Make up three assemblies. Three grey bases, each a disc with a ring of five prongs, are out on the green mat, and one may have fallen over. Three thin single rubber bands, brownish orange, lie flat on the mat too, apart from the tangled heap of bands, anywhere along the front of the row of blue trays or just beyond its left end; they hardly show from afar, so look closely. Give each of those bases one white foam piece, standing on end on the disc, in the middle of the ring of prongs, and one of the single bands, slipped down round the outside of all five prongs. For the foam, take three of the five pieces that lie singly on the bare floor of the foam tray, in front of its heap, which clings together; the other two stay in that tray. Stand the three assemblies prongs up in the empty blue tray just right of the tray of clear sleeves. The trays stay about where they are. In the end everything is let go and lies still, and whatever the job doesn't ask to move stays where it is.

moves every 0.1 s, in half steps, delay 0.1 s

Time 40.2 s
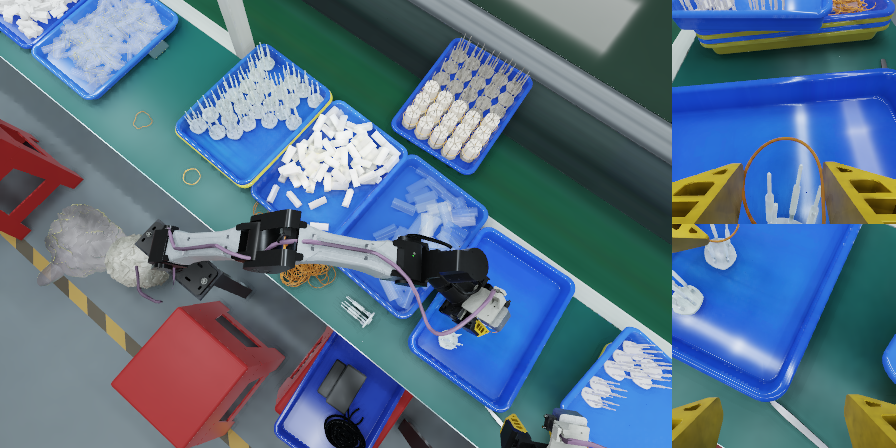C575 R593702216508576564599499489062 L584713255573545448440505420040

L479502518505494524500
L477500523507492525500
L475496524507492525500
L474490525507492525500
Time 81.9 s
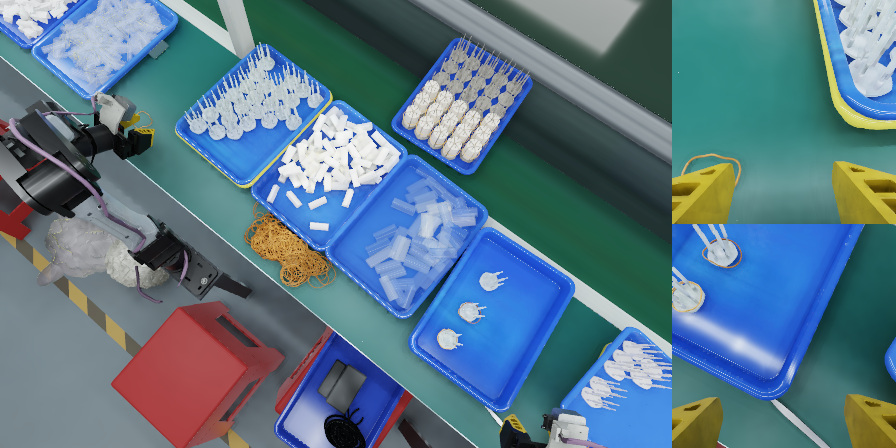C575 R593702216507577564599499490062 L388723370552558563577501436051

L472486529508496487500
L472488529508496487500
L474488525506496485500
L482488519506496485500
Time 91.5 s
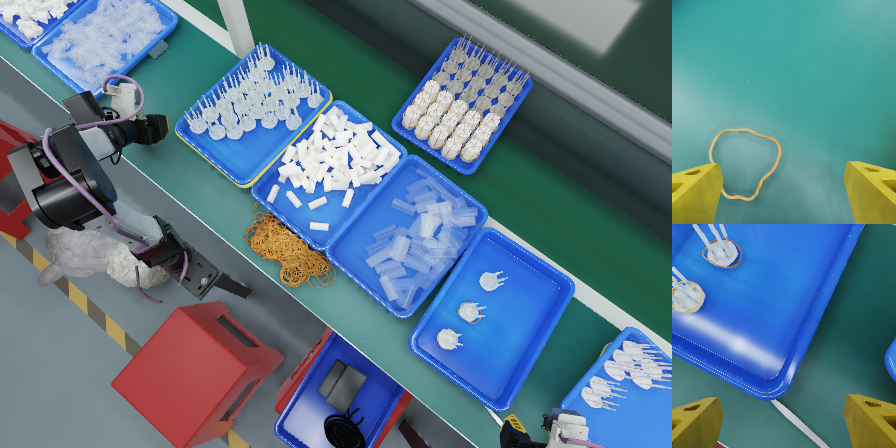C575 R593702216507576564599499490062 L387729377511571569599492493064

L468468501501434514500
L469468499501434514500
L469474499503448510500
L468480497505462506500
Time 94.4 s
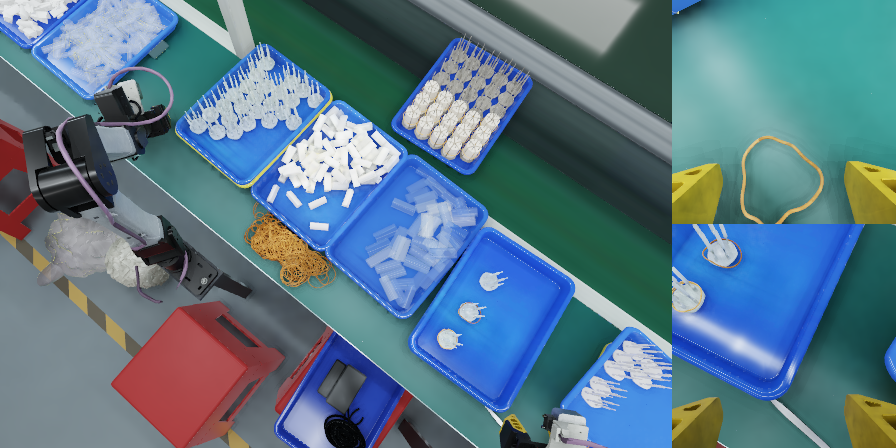C575 R593702216507576564599499490062 L382734381479572566595500531064

L500522500
L502526499
L502526499
L502522496
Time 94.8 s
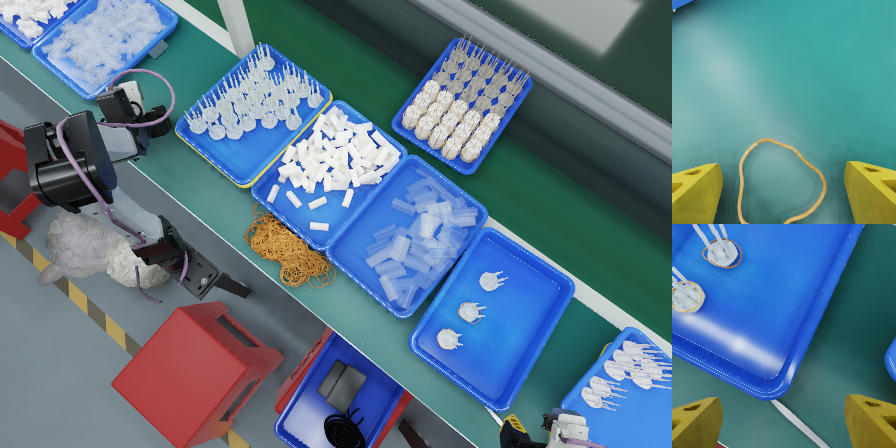C575 R593702216507576564599499490062 L382736382479571567595500531064

L502516496
L502514496
L502514496
L502514496
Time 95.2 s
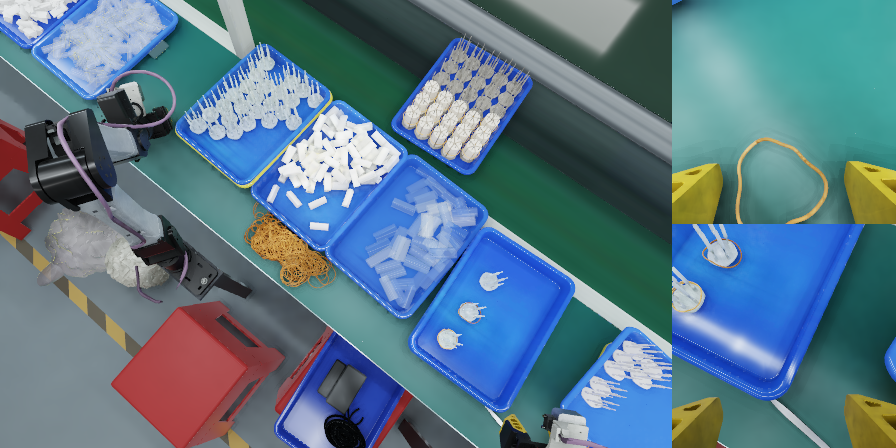C575 R593702216507576564599499490062 L382737382479571567595500531064

L502514496
L504512495
L502512493
L504512492
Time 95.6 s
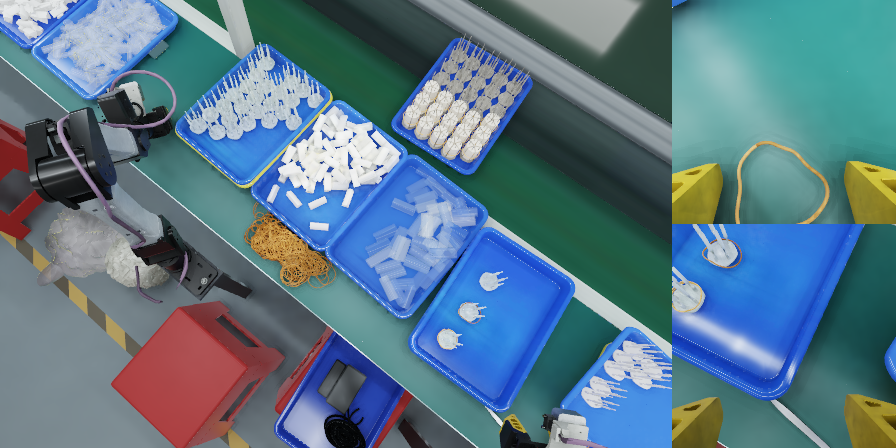C575 R593702216507576564599499490062 L381737382478570568595500531064

L504512492
L504512492
L504512492
L504512492
L504508492
L504502495
L504502495
L504504495
L502504493
L502504493
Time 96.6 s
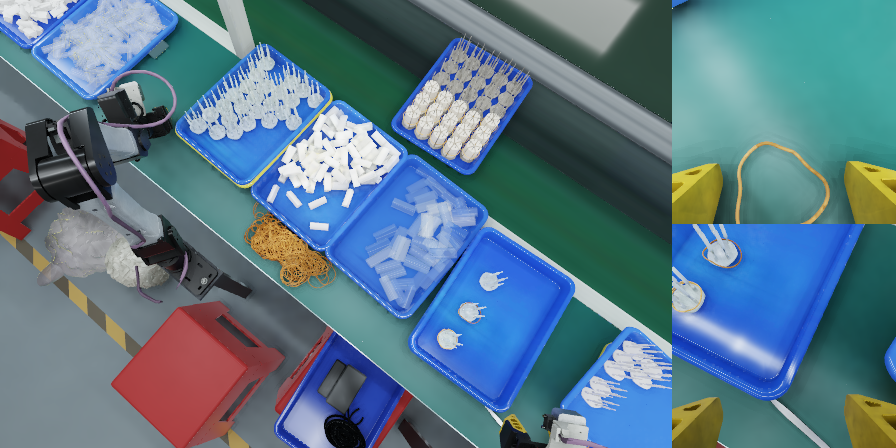C575 R593702216507576564599499490062 L381737382478570568595500531064

L502504493
L504504495
L502504493
L502502493
L502502493
L502502493
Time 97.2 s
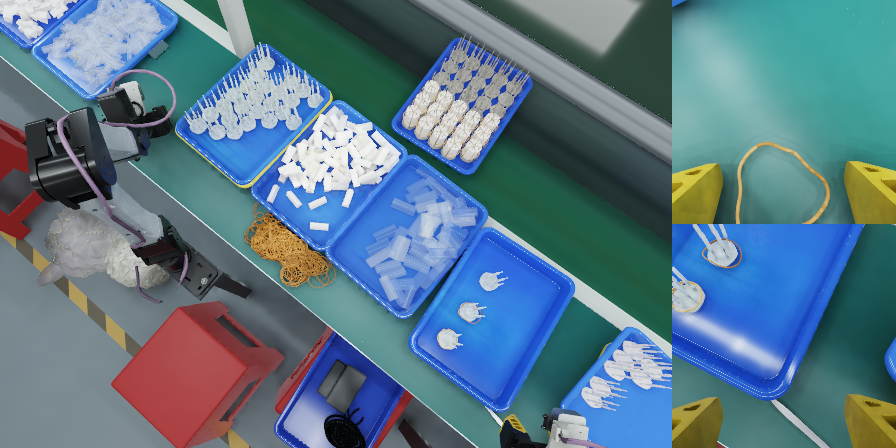C575 R593702216507576564599499490062 L381737382478571567595500531064

L502504493
L502502493
L502500496
L502500496
L502500496
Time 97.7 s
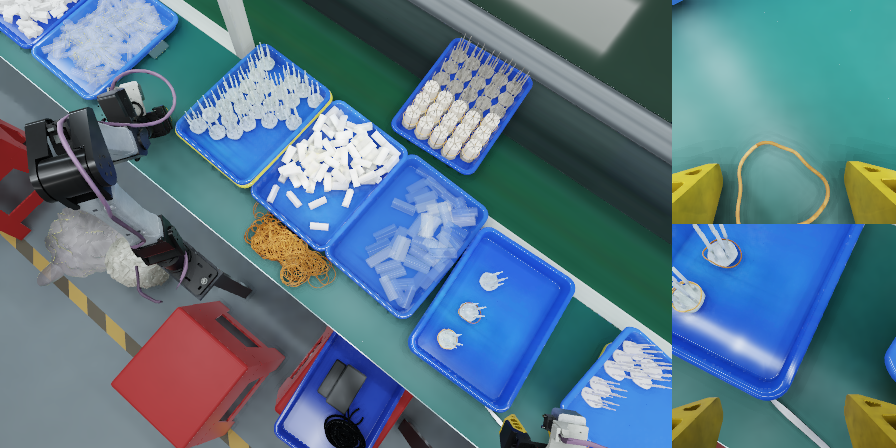C575 R593702216507576564599499490062 L381737382478571567595500531064

hold
hold
hold
hold
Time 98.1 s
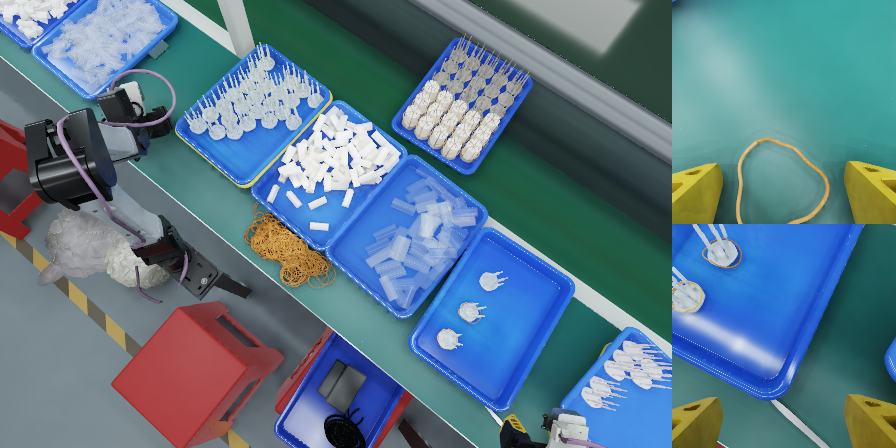C575 R593702216507576564599499490062 L382737382478572566595500531064

L500502497503500500477
L504504495503500500477
L502506493500500500486
L504506495
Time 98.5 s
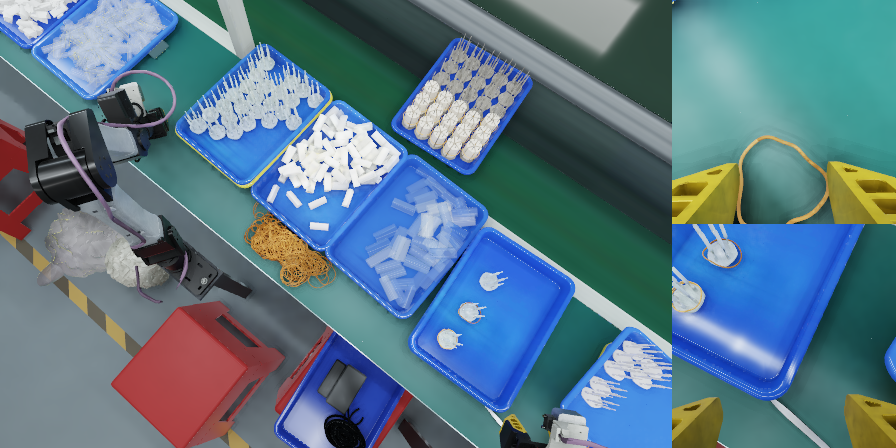C575 R593702216507576564599499490062 L382737381478571567595500531045

L504506495
L502506496
L504498495499502498506
L504488495
L502472496
L501458502
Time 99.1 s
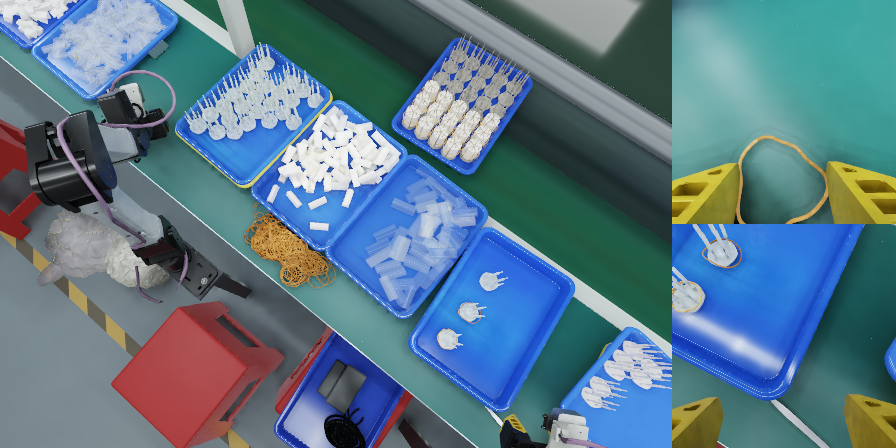C575 R593702216507576564599499490062 L382737380479573565595500531045

L498428511506502501500
L495400526510504503500
L500388533518514504500
L505386534525526503500
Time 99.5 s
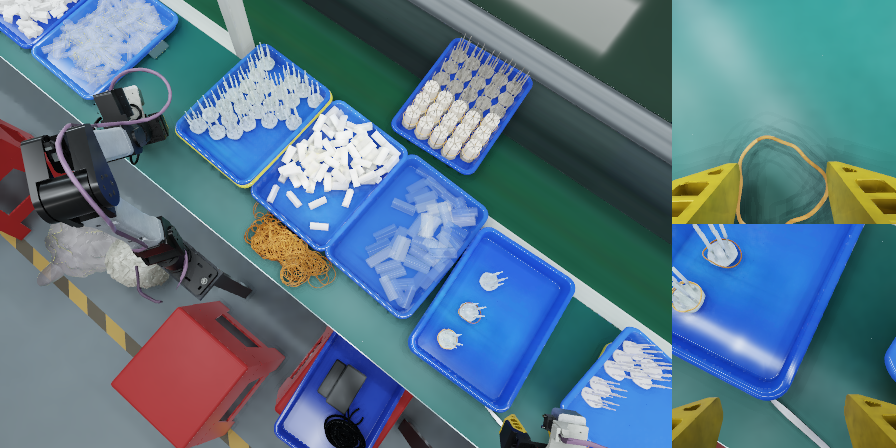C575 R593702216507576564599499490062 L384733376481578559595500531045

L505414529524524505500
L499438531521518504500
L491448537520512507500
L485446544524508509500
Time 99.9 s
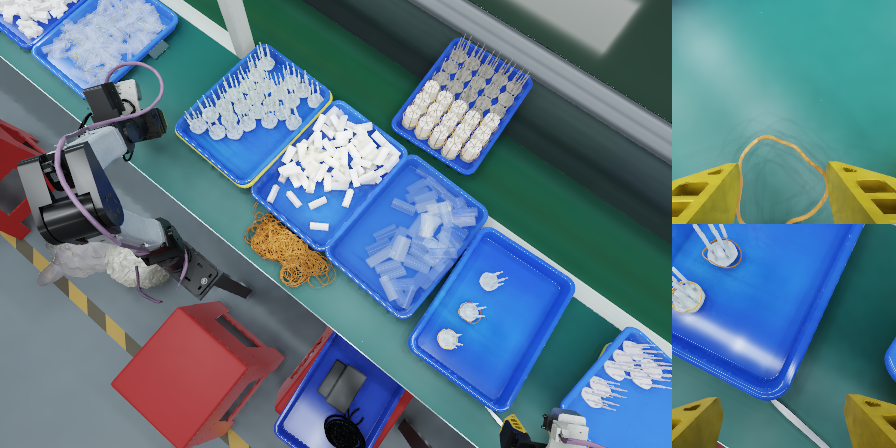C575 R593702216507576564599499490062 L387728374489579560597496523045

L481442547526506511500
L479440548527504512500
L478442547526502511500
L483450540524502509500
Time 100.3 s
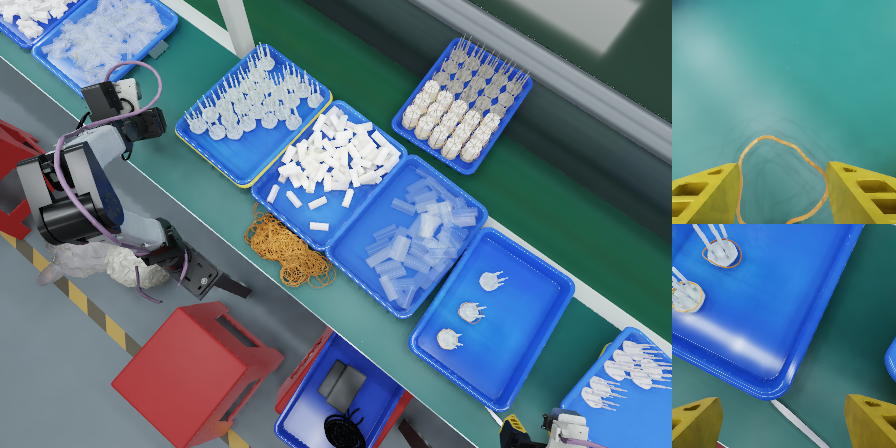C575 R593702216507576564599499490062 L387726376490578562598497521045

L489462528518500507500
L493476518514500505500
L496486511507500502500
L499494506
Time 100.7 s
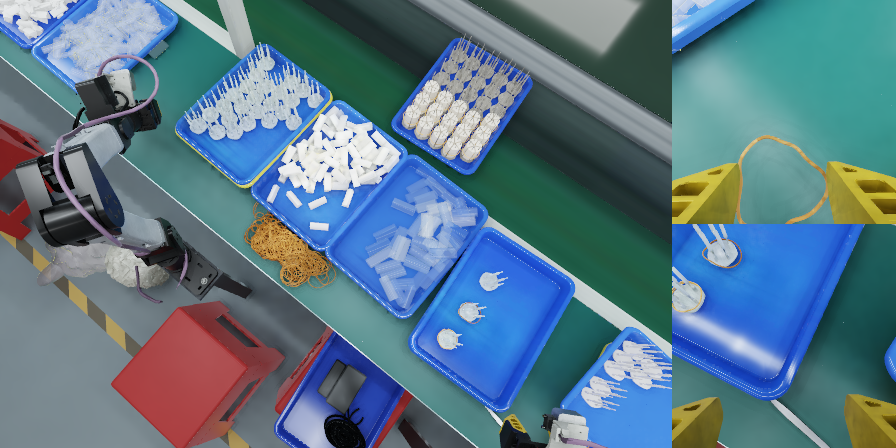C575 R593702216507576564599499490062 L385721380488572568598498520045

hold
hold
hold
L517490477500508500500
L533480455502516499500
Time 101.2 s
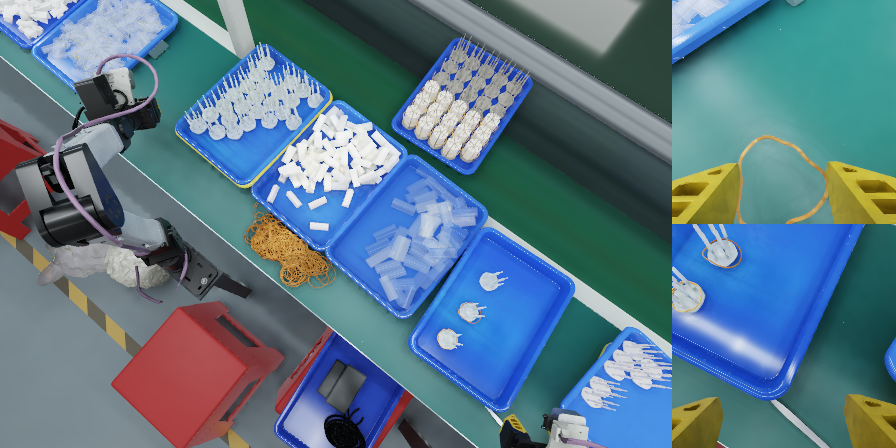C575 R593702216507576564599499490062 L385720380487571569598498520044

L549474433500522497500
L565492420495526494500
L578516418488528491500
L581532421483528490500
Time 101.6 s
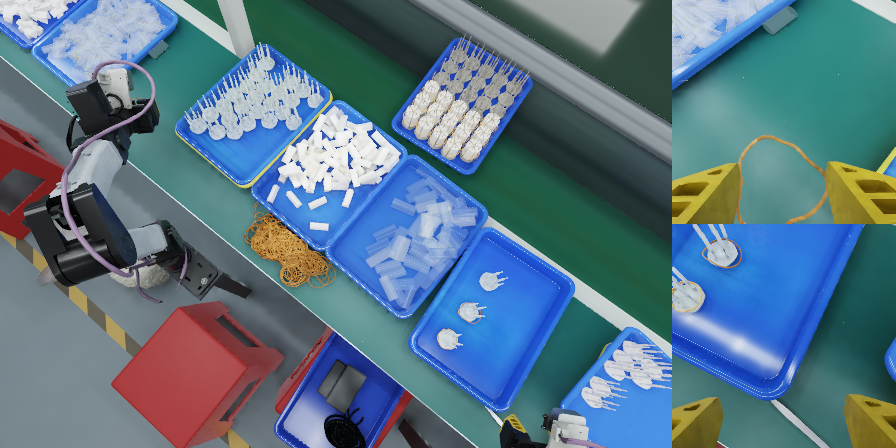C575 R593702216507576564599499490062 L390710374492564576599499511044

L589540425483530490500
L596540432484532492500
L599542435486532491500
L599542438486530491500
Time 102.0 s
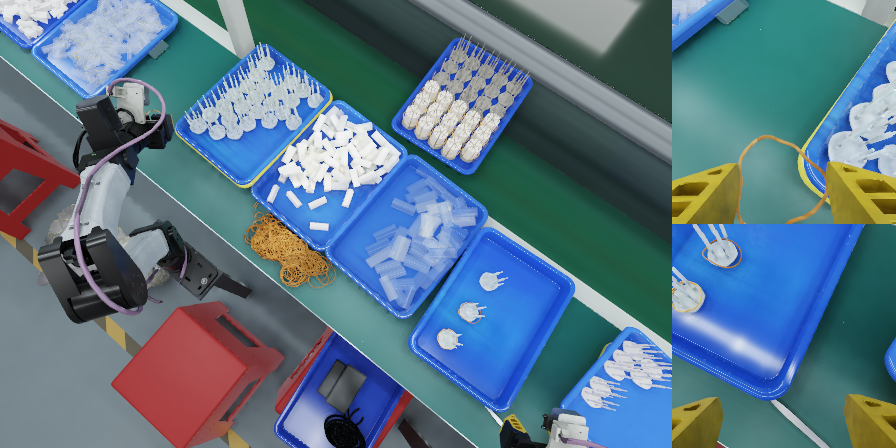C575 R593702216507576564599499490062 L402709366504564577600498496044

L594540439487528492500
L591540438485526494500
L589538438485522494500
L581538438484520495500
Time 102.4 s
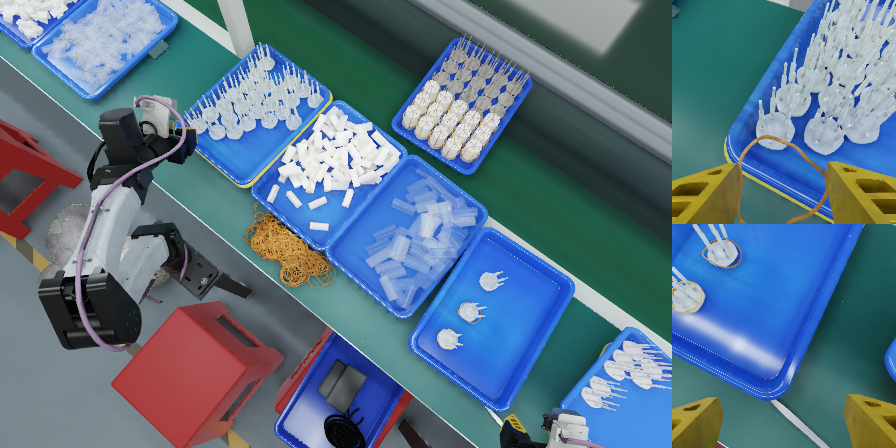C575 R593702216507576564599499490062 L418709359519562576597497478044

L577540439484518495500
L571540441483516498500
L569542442483514498500
L566540445484514499500
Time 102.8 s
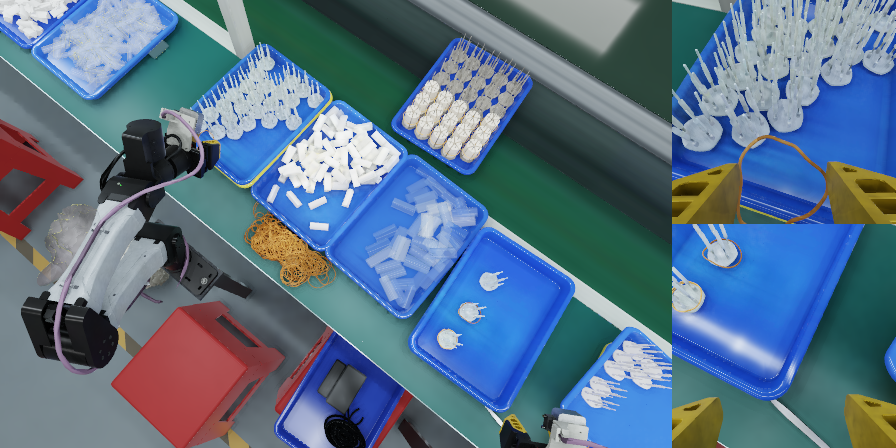C575 R593702216507576564599499490062 L433708352533561572592495461044

L563538447486512501500
L560536450487512502500
L559536453488510501500
L556534455490510503500
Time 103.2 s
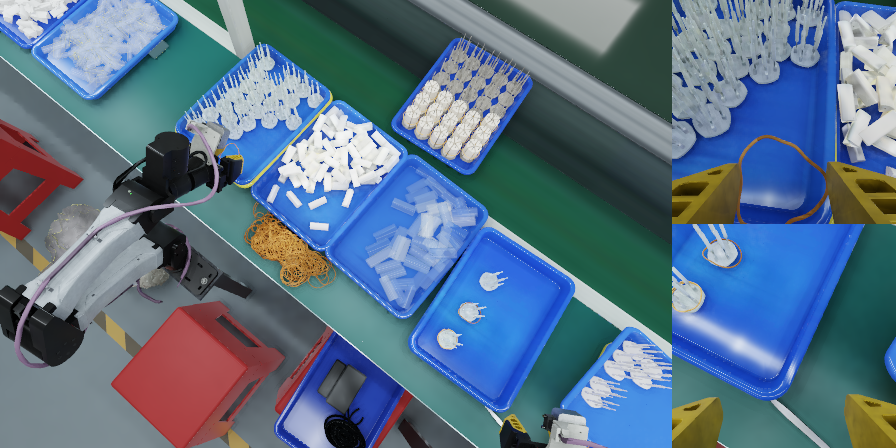C575 R593702216507576564599499490062 L448708343546560565584493447044

L558530461492510503500
L561526464495510504500
L563520467497510502500
L567512469500510500500
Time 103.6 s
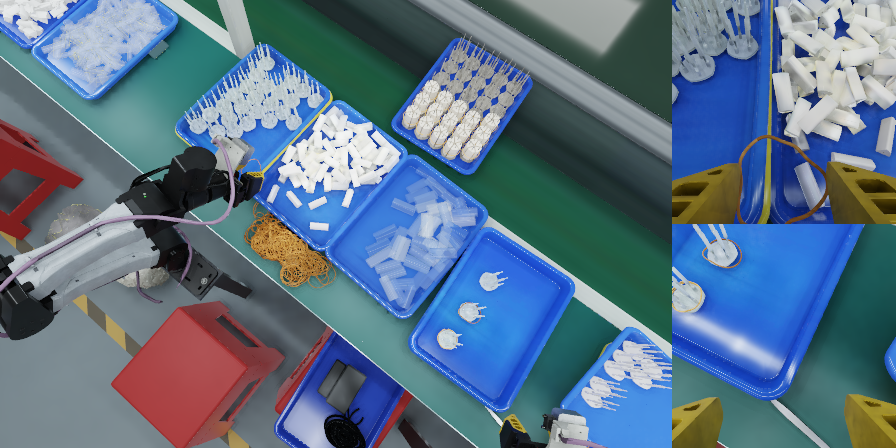C575 R593702216507576564599499490062 L460710335554562556576492436044

L568504474503510498500
L575496476505510496500
L577488476505512494500
L580482477506514491500
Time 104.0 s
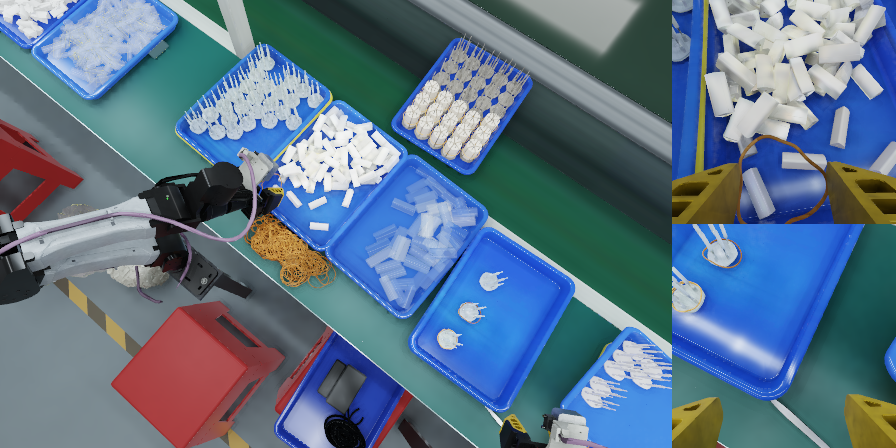C575 R593702216507576564599499490062 L472712328560564549568492427044

L582484476506514491500
L582484473506516491500
L585484470505516494500
L584484469505518494500
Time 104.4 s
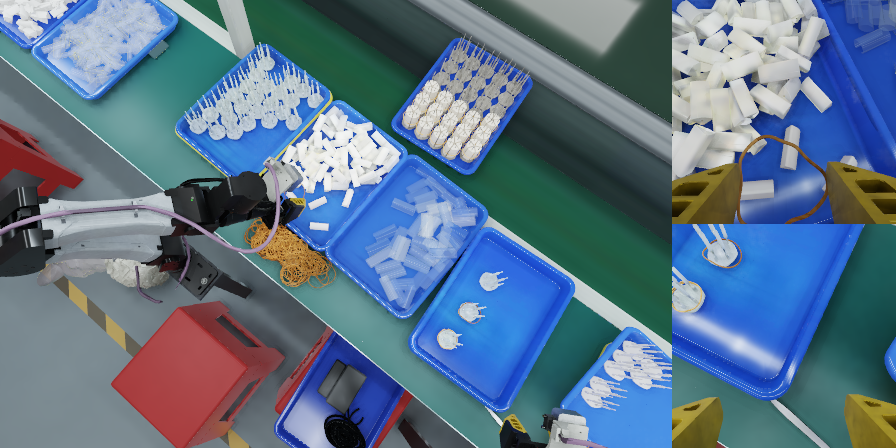C575 R593702216507576564599499490062 L485712322567562541558492419044

L586486468505518494500
L583490467505520494500
L583492464505522496500
L585494460505524496500
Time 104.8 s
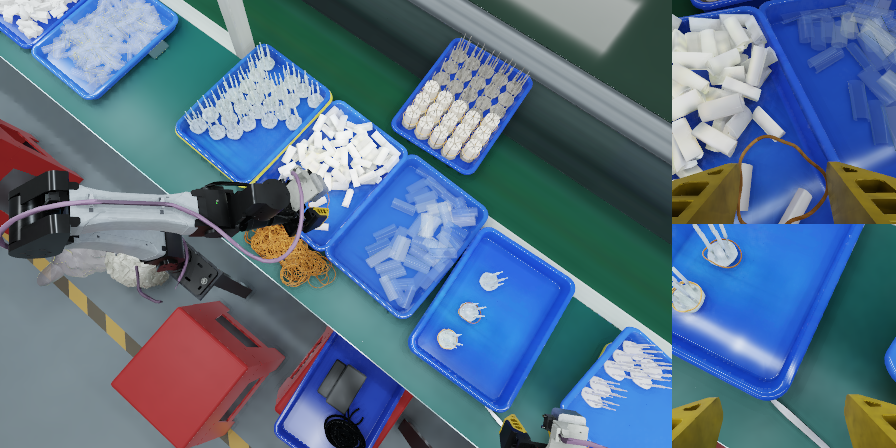C575 R593702216507576564599499490062 L497709317572560535550492414044

L586494458505526496500
L586496455505526496500
L583498454505528496500
L585500453504528499500
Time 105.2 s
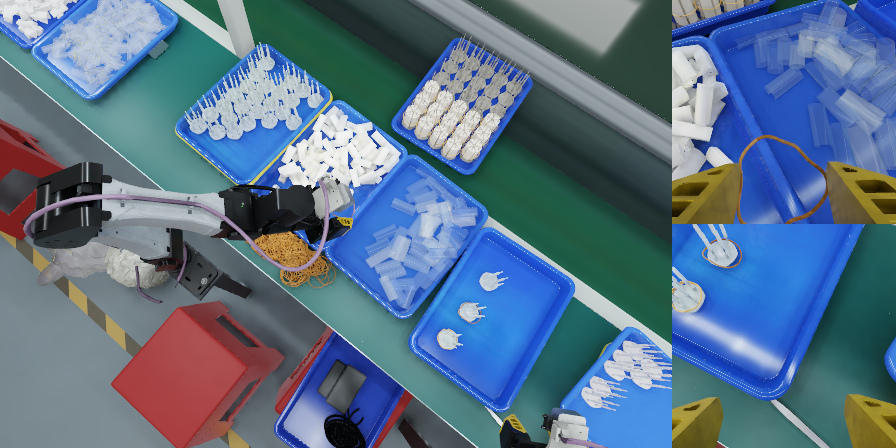C575 R593702216507576564599499490062 L512707311578557526537492407044

L585502453504528499500
L584504452504528499500
L581506451504528499500
L580508450504530499500
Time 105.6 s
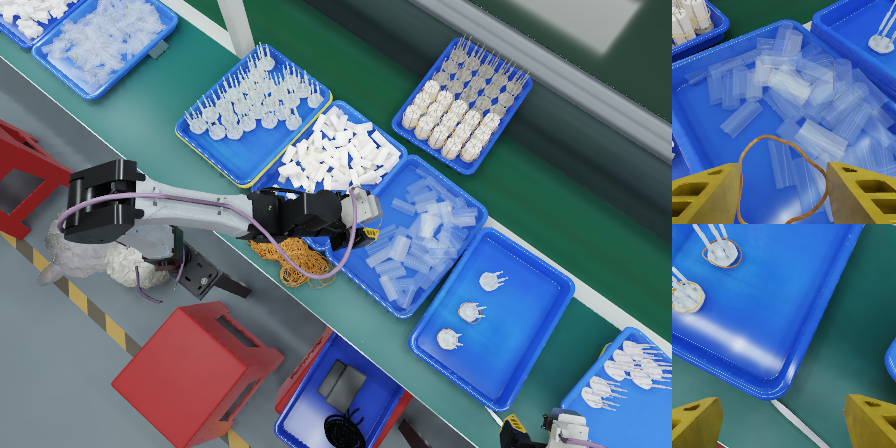C575 R593702216507576564599499490062 L526705305582555516524493403044

L581510448504530502500
L581512448504530502500
L580514447504530502500
L576522445504530505500
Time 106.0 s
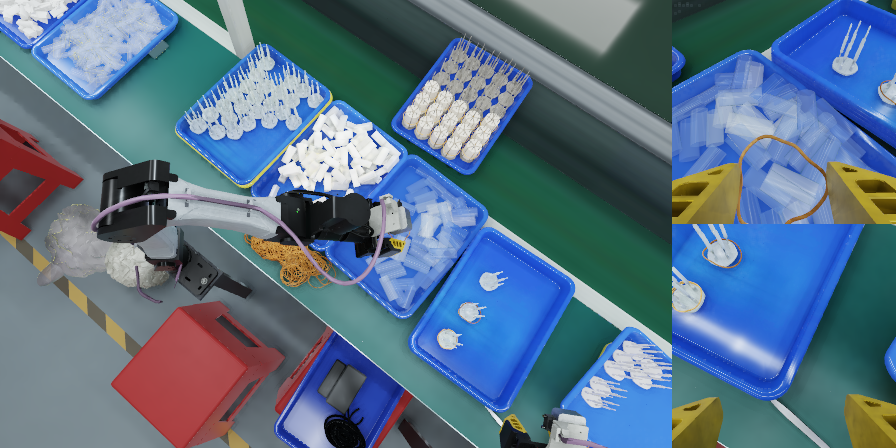C575 R593702216507576564599499490062 L540702298586551506510494401044

L573526444505530506500
L573530444504532509500
L573532447504532509500
L571536448504532509500
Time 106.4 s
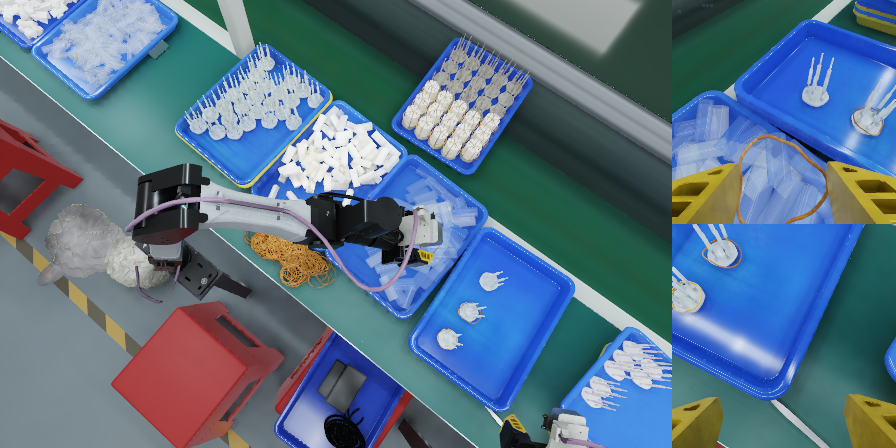C575 R593702216507576564599499490062 L554699292587548495496496400044

L572540456504530512500
L573544460504528512500
L573546464502528513500
L572554466504526515500
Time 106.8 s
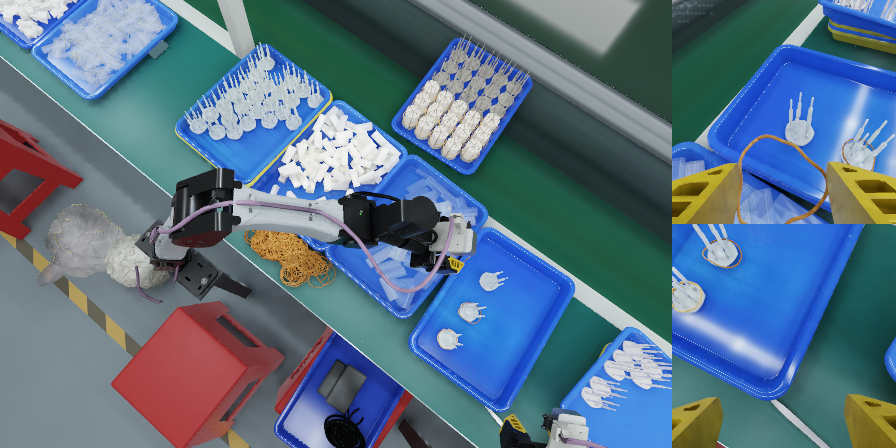C575 R593702216507576564599499490062 L568697287587546485483499401044

L571560468502524516500
L564566472502522516500
L537570477502518519500
L526576475502512519500
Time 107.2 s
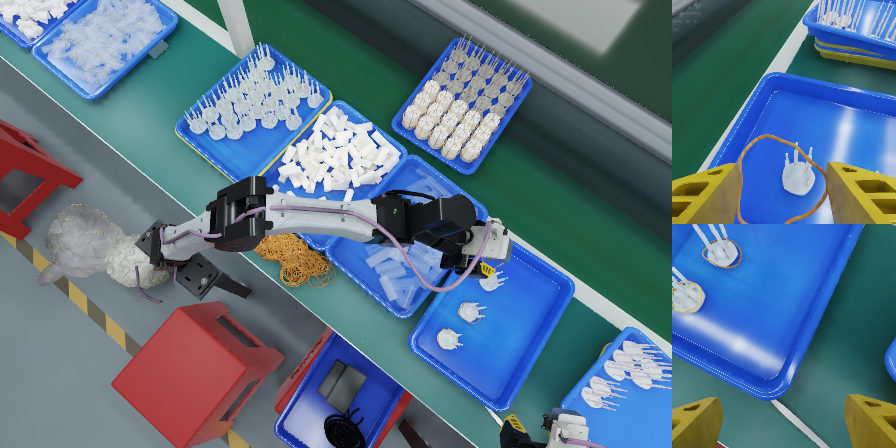C575 R593702216507576564599499490062 L582696284586545476473501404044

L521578474500508520500
L525574473500504517500
L521576472500504517500
L515576471500504517500
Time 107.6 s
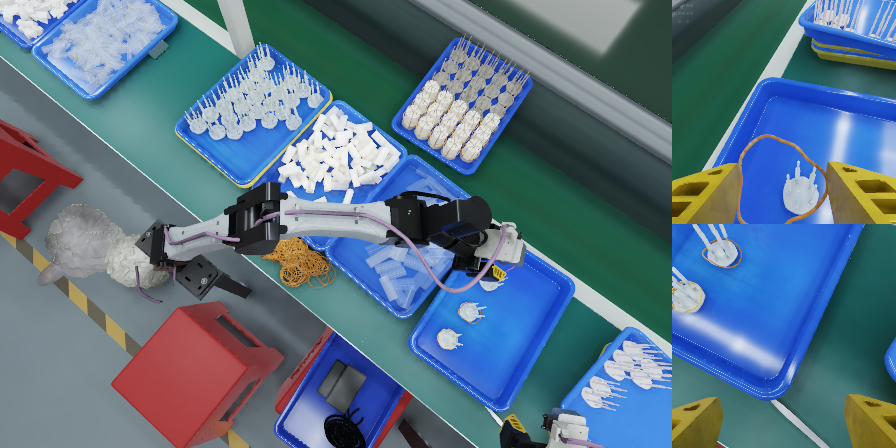C575 R593702216507576564599499490062 L588698283585546474470501405044

L512574476499502516500
L510570480499500516500
L510570483499500516500
L512568483499500516500
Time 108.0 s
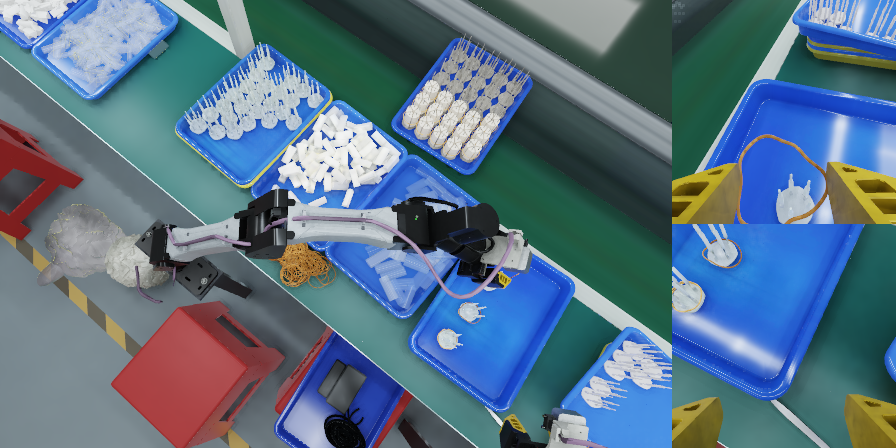C575 R593702216507576564599499490062 L591699280584546473469501405044

L510568483499500516500
L504570485500500517500
L498572487500498517500
L496568488500498517500
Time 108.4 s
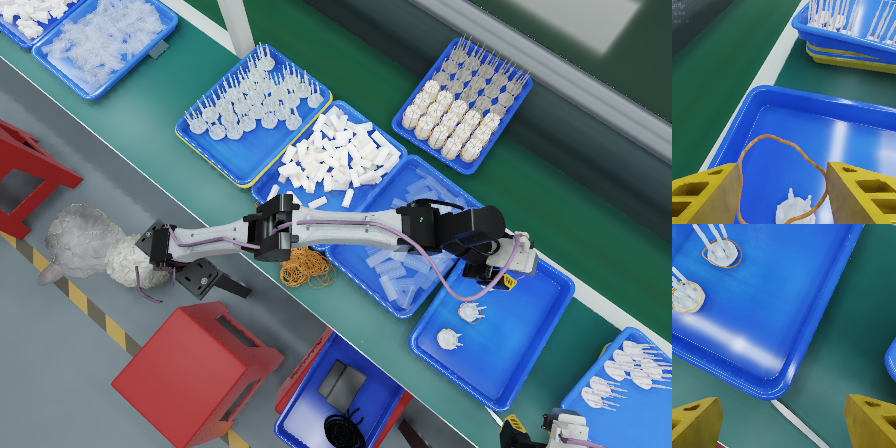C575 R593702216507576564599499490062 L593699279585546472468501405044

L496566491499498516500
L496566491499498516500
L496564491500498513500
L496560491500498513500
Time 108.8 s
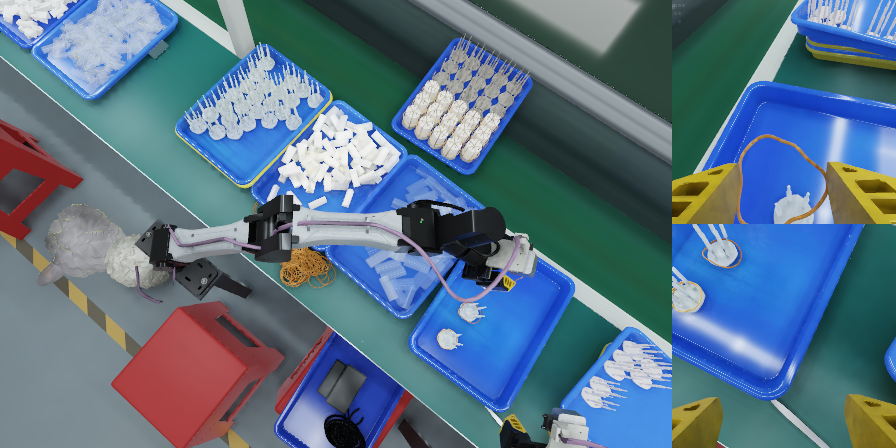C575 R593702216507576564599499490062 L593701279584547473469501405044

L497548492498500511500
L499530498499500506500
L500512503
L501488504
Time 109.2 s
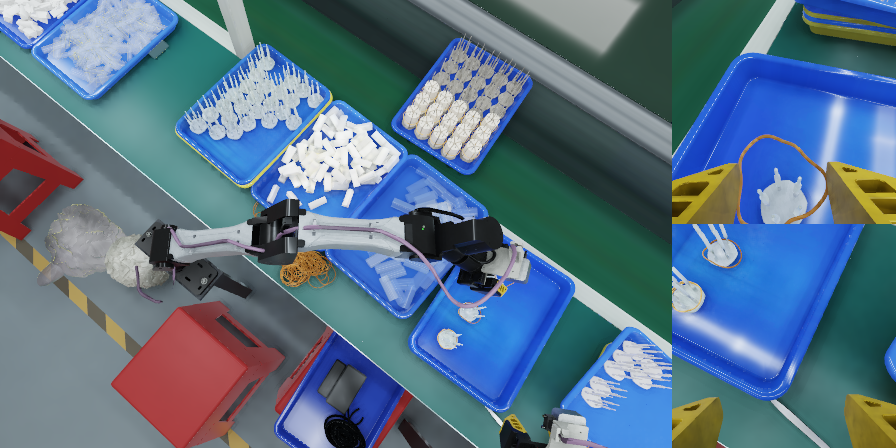C575 R593702216507576564599499490062 L592710277581553473469499405044

L501482504
L501482504
L501484502
L501482502
L503480500
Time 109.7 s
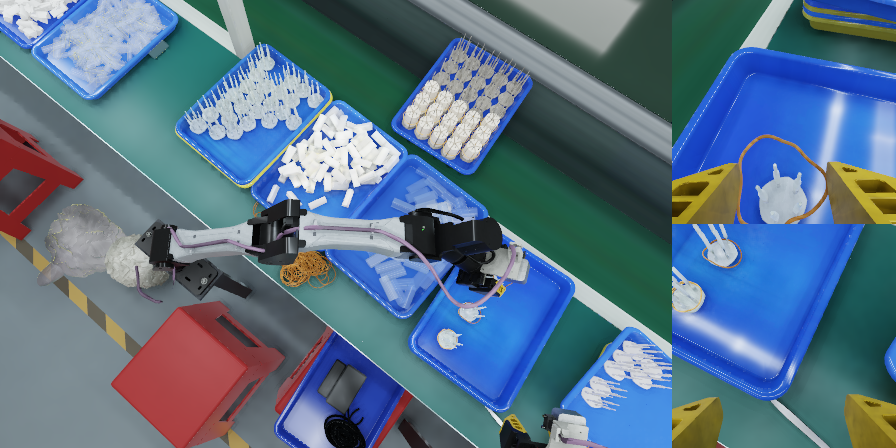C575 R593702216507576564599499490062 L592711277580553473469499405044

L503480500
L502480499
L500482500
L500482500
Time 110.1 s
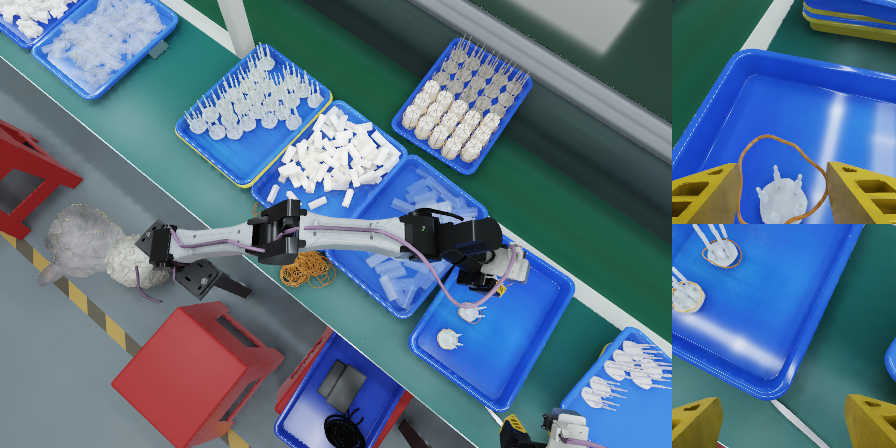C575 R593702216507576564599499490062 L592711277580553473469499405044

L500484500
L499482498
L499482498
L499484498
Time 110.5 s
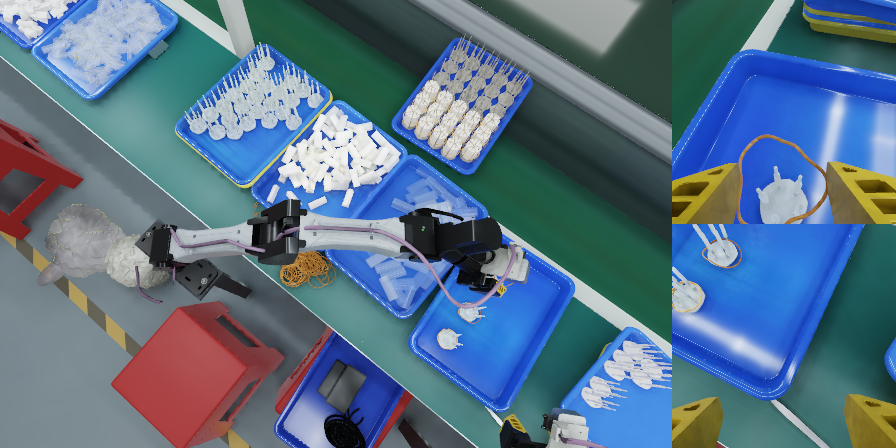C575 R593702216507576564599499490062 L592710277581552473469499405044

L500490500
hold
L499508498
L499508498
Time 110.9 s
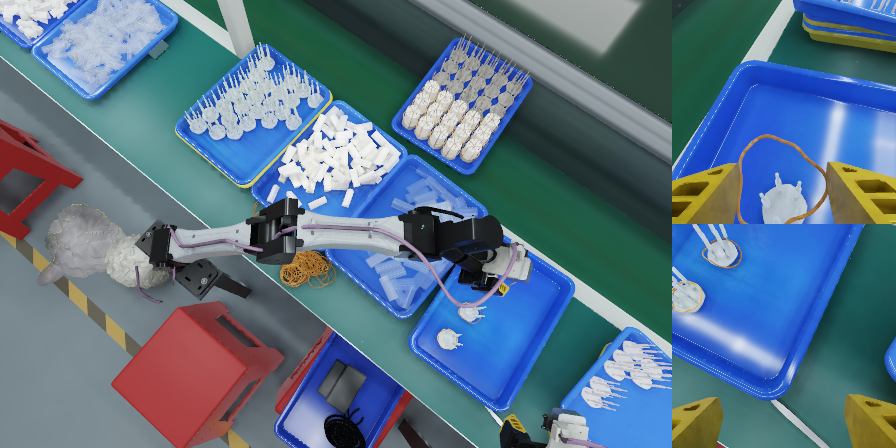C575 R593702216507576564599499490062 L592707277582551473469499405044

L499508498
L500516500
L500524500
L499532498
L500532500
L502526499
L504516499
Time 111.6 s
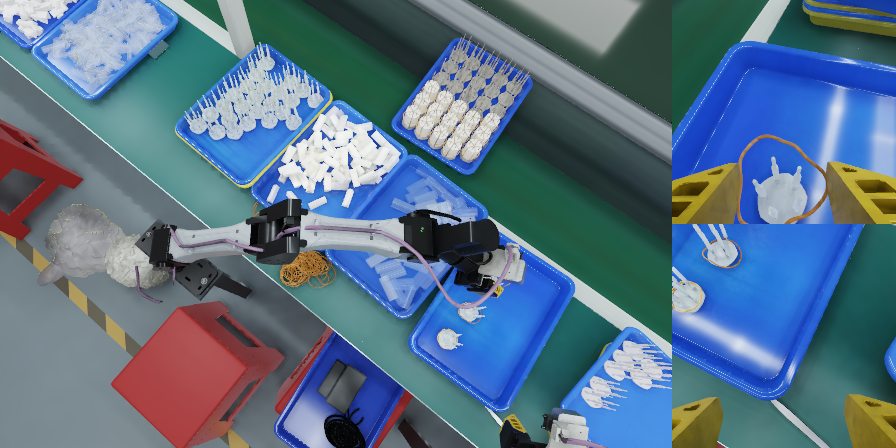C575 R593702216507576564599499490062 L591713277580553473469498405044

L504520499
L504526499
L504528499
L504524499
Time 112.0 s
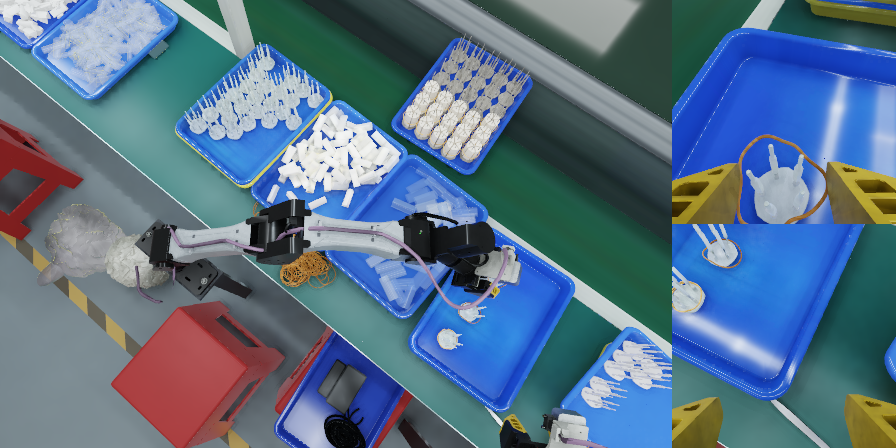C575 R593702216507576564599499490062 L591718277580553473469499405044

L504524499
L503528498
L503528498
L502530499
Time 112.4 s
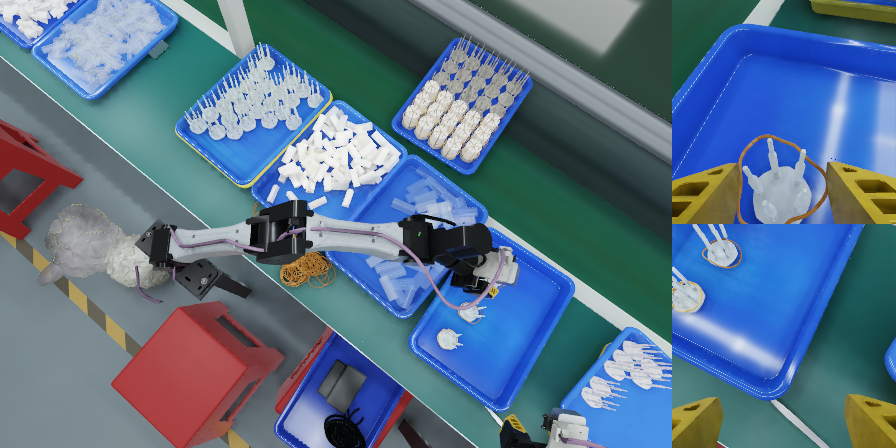C575 R593702216507576564599499490062 L592719277581551473469499405044

L501536502
L500538500
L502532499
L502532499
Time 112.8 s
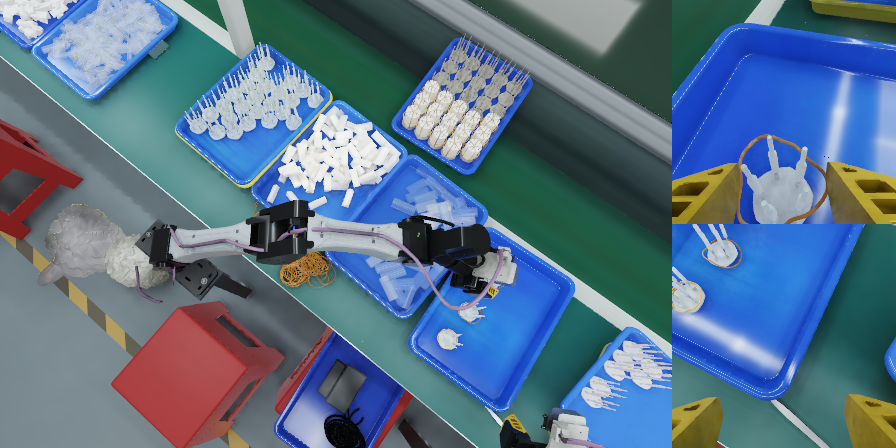C575 R593702216507576564599499490062 L592720277582550473469500405044

L500532500
L499534498
L499534498
L499534498
L498534501499500506500
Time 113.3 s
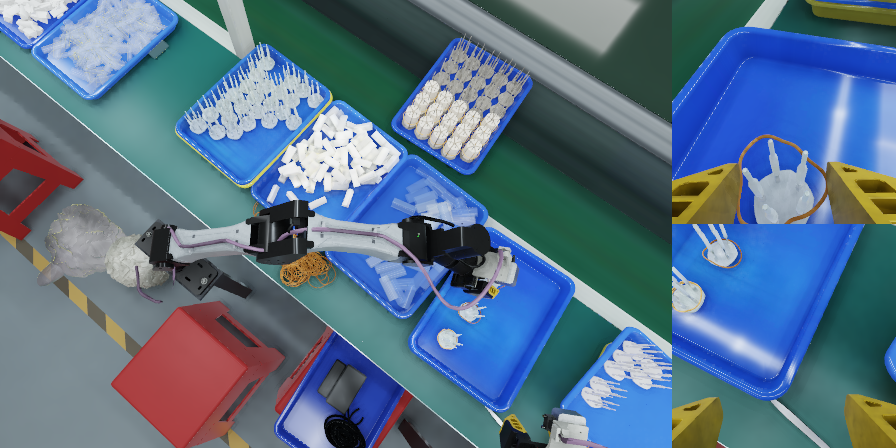C575 R593702216507576564599499490062 L592720277582550473469500405044

L497534500500500507500
L497534500500500507500
L497530500
L498518501
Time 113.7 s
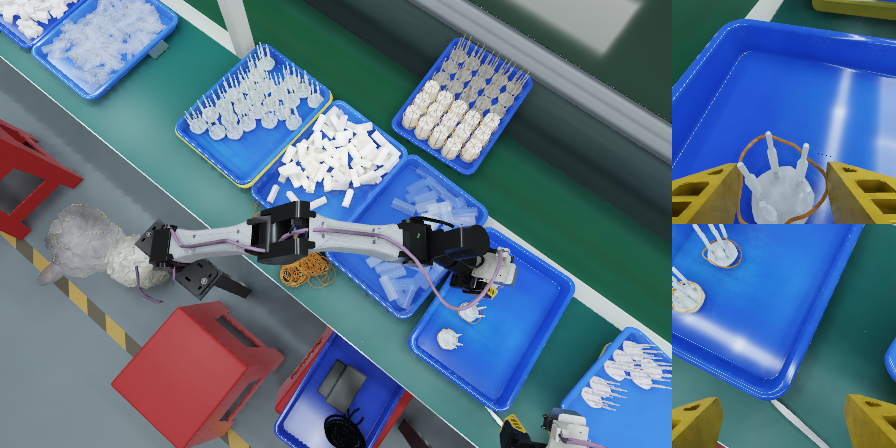C575 R593702216507576564599499490062 L592723277582551473469499405044

hold
L500492500
L503490500
L503488500
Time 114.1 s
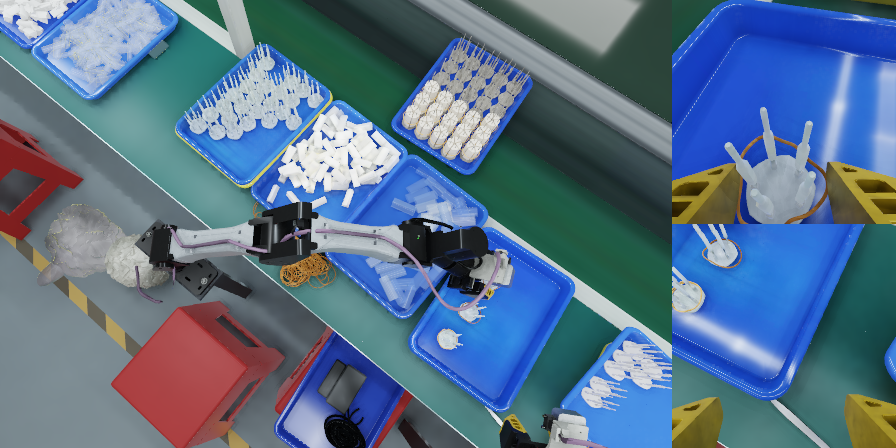C575 R593702216507576564599499490062 L591725277581553473469499405044

L503488500
L501494502
hold
hold
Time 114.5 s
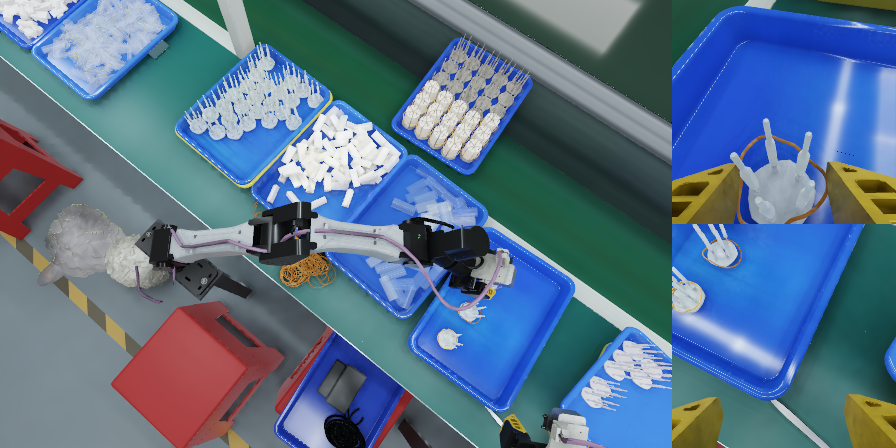C575 R593702216507576564599499490062 L592724277581552473469499405044

R499504518507486502500 L500500500500500500514
R498510537515474504500 L500498500500500500510
R497512550519466506500 L494470502500500500506
R494514552522462506500 L486440505
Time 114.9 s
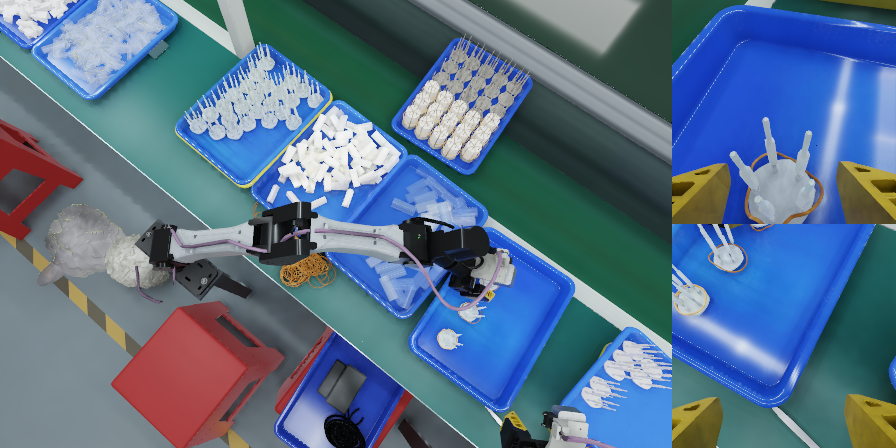C575 R593703218503575566600500495062 L592724277581552473469499405055

R495504549522464503500 L484416505
R494502552525460503500 L467392510500500500500
R491502554528458504500 L452370516500498500500
R491502544522464503500 L455382517
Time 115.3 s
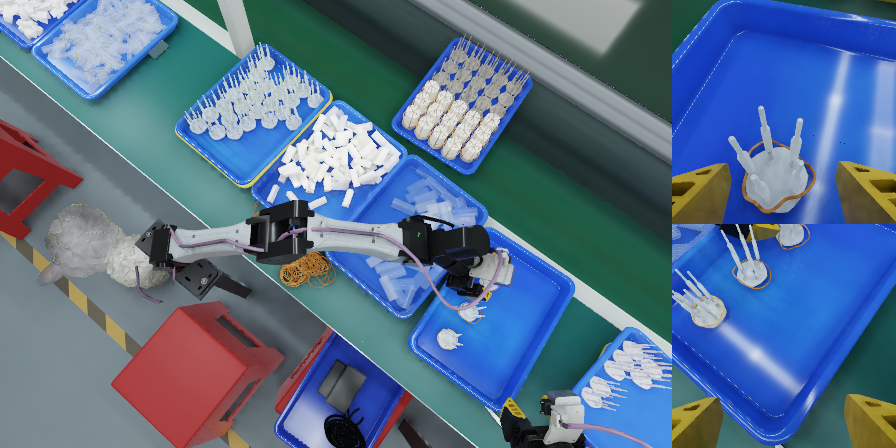C575 R593705224491571570599503510062 L590723277578556473469497405055

R491500542524466502500 L442410526500498507500
R490498540524466502500 L427448533502498519500
R490500540525466503500 L415480534502498529500
R490500543524466505500 L407490536503498530500
